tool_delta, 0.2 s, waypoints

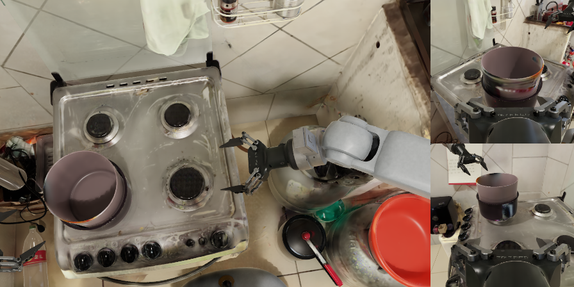R 11 847 243, -87 49 -3, -3 2 100, 102. L -412 847 111, 58 52 62, 74 -1 -68, 102. Camera 1030, 0 94 34, 100 0 0

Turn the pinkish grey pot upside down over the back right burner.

R529508560515502492500 L500496503493501504500
